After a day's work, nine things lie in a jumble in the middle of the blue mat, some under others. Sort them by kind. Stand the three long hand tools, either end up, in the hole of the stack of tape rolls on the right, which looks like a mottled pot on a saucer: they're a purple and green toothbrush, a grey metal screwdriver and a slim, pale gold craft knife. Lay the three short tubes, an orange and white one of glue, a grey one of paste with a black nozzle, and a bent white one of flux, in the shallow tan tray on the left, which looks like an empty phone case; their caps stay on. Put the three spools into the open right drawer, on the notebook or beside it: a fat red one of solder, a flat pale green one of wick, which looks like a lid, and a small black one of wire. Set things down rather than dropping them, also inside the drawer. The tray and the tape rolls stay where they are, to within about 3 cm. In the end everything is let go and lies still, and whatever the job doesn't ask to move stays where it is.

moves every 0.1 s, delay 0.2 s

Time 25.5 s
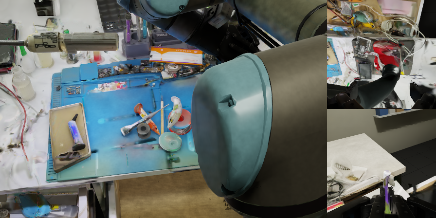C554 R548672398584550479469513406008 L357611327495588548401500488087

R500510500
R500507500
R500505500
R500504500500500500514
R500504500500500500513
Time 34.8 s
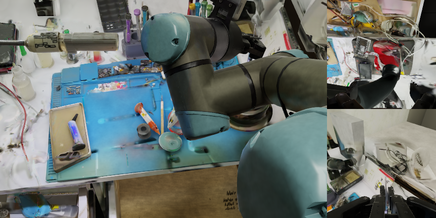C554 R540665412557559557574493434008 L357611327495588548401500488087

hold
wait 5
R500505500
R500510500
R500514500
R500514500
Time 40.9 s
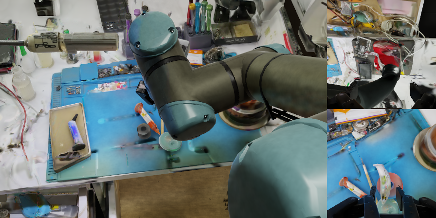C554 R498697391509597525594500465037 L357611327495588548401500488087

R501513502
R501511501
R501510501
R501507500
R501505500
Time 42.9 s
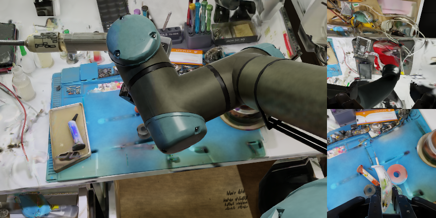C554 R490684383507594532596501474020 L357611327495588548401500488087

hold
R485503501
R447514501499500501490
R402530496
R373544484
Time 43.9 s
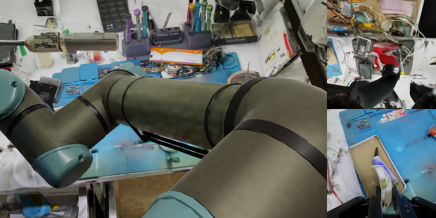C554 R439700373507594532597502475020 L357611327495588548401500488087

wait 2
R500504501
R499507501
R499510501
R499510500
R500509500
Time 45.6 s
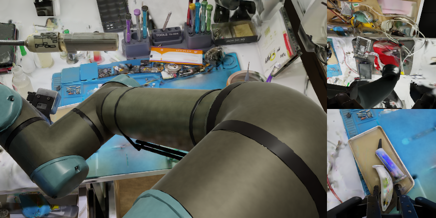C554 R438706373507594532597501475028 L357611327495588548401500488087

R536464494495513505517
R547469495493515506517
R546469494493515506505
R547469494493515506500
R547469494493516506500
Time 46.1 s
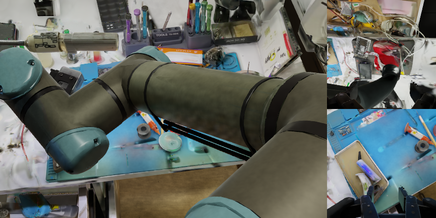C554 R450691371506597525591504460045 L357611327495588548401500488087

R547469494493516506500
R547469494493515506500
R530481496496510504500
R513492498498504502500
hold
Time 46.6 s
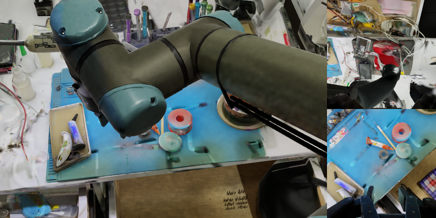C554 R472678369502599513579506439045 L357611327495588548401500488087

hold
R504516512496507502500
R515551539489524509500
R527581562482538514500
R529575557484536514500
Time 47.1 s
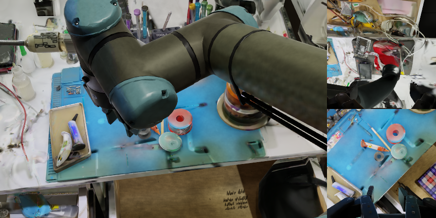C554 R474680371500600508574506432045 L357611327495588548401500488087

R516539530491519507500
R505510508498505502500
hold
hold
hold
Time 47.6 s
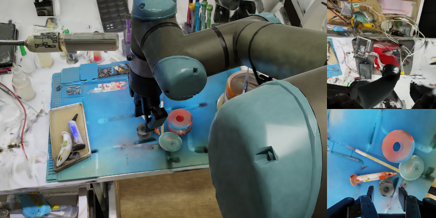C554 R482702387488599494545500411045 L357611327495588548401500488087

hold
R499504500500498500500
R499508499500495500500
R498513499500494500500
R498513499500494500500
R498514499500497500500
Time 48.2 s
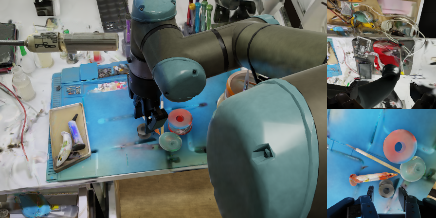C554 R481704387488599493548500412045 L357611327495588548401500488087

R498513499
R499511499
R499509499
R499506499
R499504499
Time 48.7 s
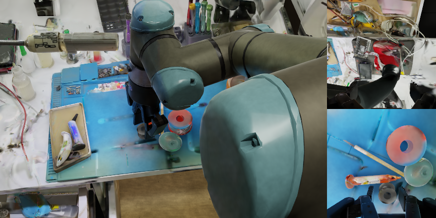C554 R481709387488599493551500414045 L357611327495588548401500488087

R500502499500500500491
R500502500500500500491
R500501500500500500477
R500500500500500500485
R500499500500500500487
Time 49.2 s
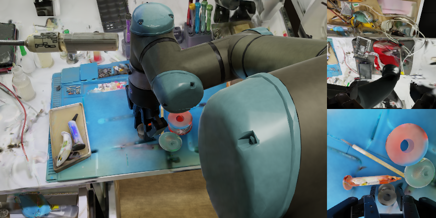C554 R481710387488599493551500414036 L357611327495588548401500488087

R500498500500500500492
R500498500500500500492
R500498500500500500492
R501488502
R503478502
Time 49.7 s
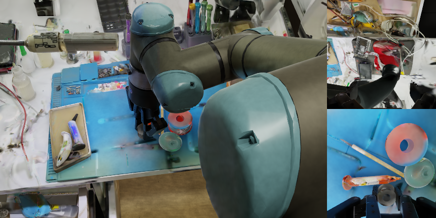C554 R481710387488599493551500414031 L357611327495588548401500488087

R509465489
R514460474
R519459458
R520463453
R521466449
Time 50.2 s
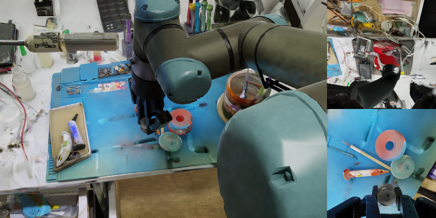C554 R484698381488599493551500414031 L357611327495588548401500488087

R520466449
R513479467
R506492486
hold
hold
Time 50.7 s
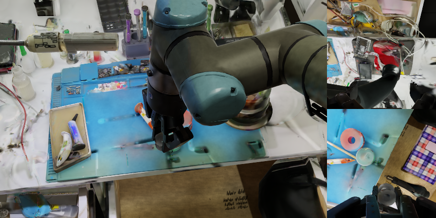C554 R492684362488599493551500414031 L357611327495588548401500488087

R501508499500499500490
R502525497500495500490
R504548493500491500490
R508569485500486499490
R512582476500483499490
R515588465500481499490
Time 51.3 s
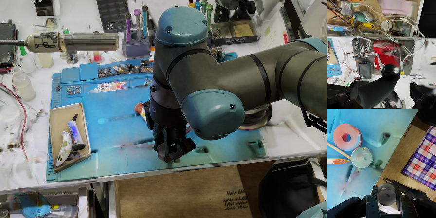C554 R493695361489599493558501418031 L357611327495588548401500488087

R517586456499480500490
R519578450499481500490
R520566448499482500490
R519551451500484500490
R515536459500487500490
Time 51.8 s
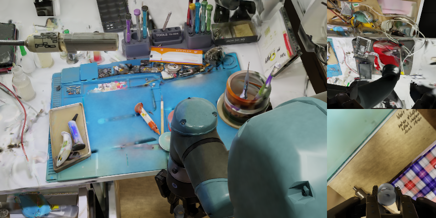C554 R501733343492599489579500439031 L357611327495588548401500488087

R510521473500492501490
R504509488500497500490
R501502497
hold
hold
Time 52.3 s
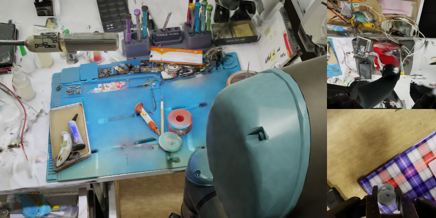C554 R507745330493599488587500451031 L357611327495588548401500488087

hold
R500501500
R500503500
R500505500
R500506501
R500505501
R500504501
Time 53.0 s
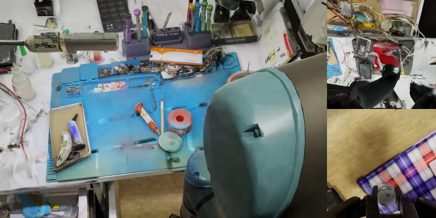C554 R507746329494599488587500451031 L357611327495588548401500488087

R499502501500500500514
R499501501500500500512
R500500501500500500512
R500500500500500500505
R500484502500501500500
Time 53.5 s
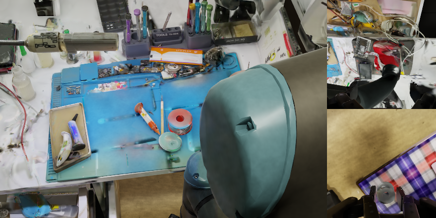C554 R507748330494599488587500451041 L357611327495588548401500488087

R501468504501502500500
R500455515503508497527
R499456524505514495527
R498456531506518494527
R498457531506517494515
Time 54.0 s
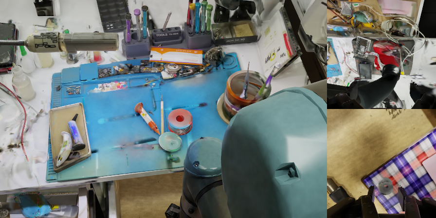C554 R507737332495599490584499446049 L357611327495588548401500488087

R498457530506517494500
R497457530506517494500
R498456530506517494500
R498456531506517494500
R498457530506517493500
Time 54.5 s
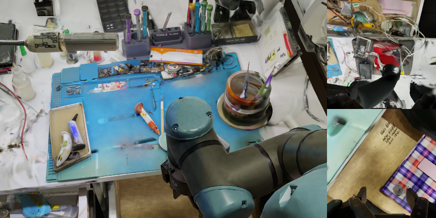C554 R505717346503600500566498425070 L357611327495588548401500488087

R498457530506517494500
R499472519504510496500
R500487508502504499500
hold
hold
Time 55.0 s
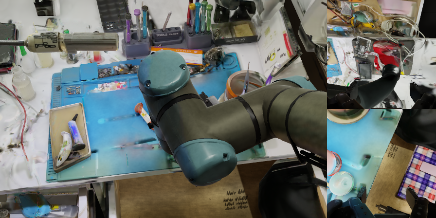C554 R505701358512599506547500412070 L357611327495588548401500488087

R498499510
R495499536
R492501567
R493505585
R495508581
R498508557
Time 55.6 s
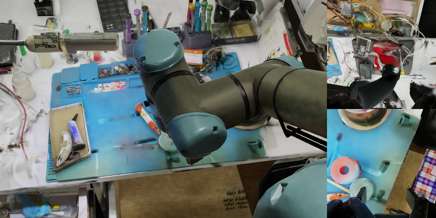C554 R502701373512599507547500412070 L357611327495588548401500488087

R500505526
R500502506
hold
hold
hold
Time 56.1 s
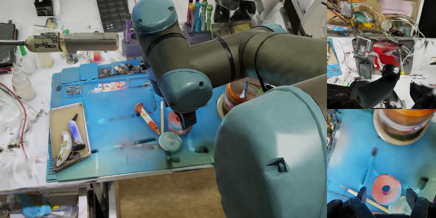C554 R501703392512599506547500412070 L357611327495588548401500488087

R501504500
R501509501
R502512501
R502513501
R502513500
R502513500
R502511500
R502509501
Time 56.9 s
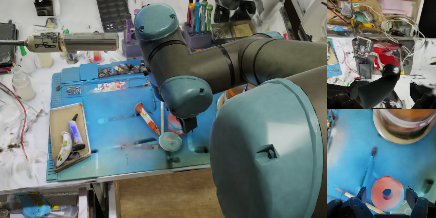C554 R501708392512599506547500412070 L357611327495588548401500488087

R501506500
R501505500
R500503499500500500491
R500502500500500500491
R500500499500500500477
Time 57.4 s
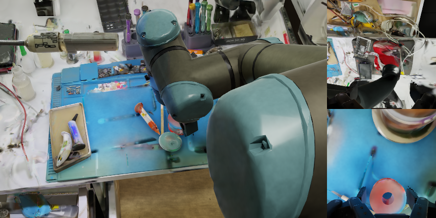C554 R502711392512599506547500412070 L357611327495588548401500488087

R500500500500500500485
R500499500500500500487
R500499500500500500491
R500499500500500500491
R500499500500500500491
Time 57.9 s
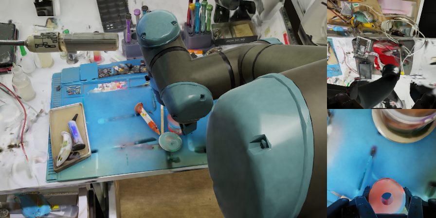C554 R502711392512599506547500412056 L357611327495588548401500488087

R499489499
R498480498
R503468485
R510464472
R517462458
R520465456
R521467453
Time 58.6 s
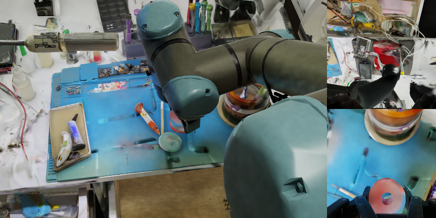C554 R504700385512599506547500412056 L357611327495588548401500488087

R521467453
R521467453
R521467453
R514479470
R506491487
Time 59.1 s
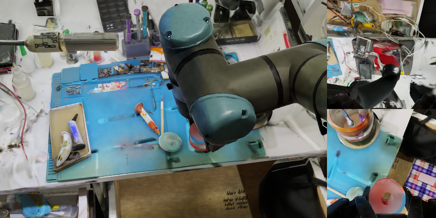C554 R514685364512599506547500412056 L357611327495588548401500488087

hold
hold
R500507501500502500490
R501522501500506500490
R503544500500512500490
R507564495500518500490
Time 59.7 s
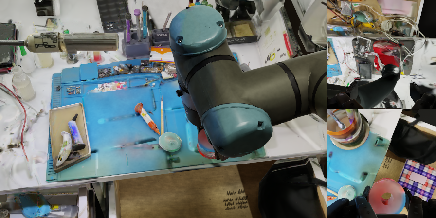C554 R516682359512599506546500411056 L357611327495588548401500488087

R510578489500522500490
R513585480500525500490
R515586471500527500490
R517581462500528500490
R517572457500527500490
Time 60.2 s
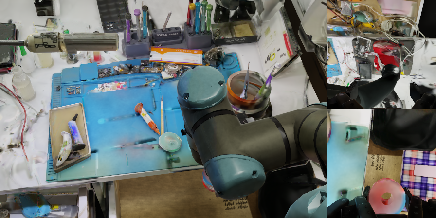C554 R520714354513599502516500401056 L357611327495588548401500488087

R516560455500525500490
R514546458500521500490
R511532466500516499490
R507518478500510499490
R503508490500505500490
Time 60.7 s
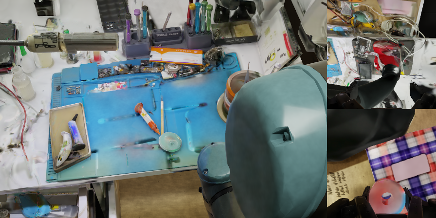C554 R528743335513599497477500403056 L357611327495588548401500488087

R501502498
hold
hold
hold
R500501500
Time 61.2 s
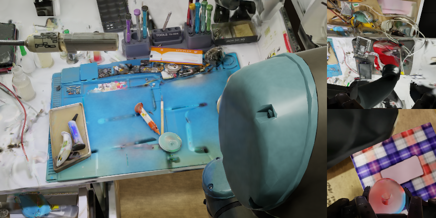C554 R529746331513599496471500404056 L357611327495588548401500488087

R500502500
R500504500
R500506500
R500506500
R500504501
R500502501500500500514
R500501501500500500512
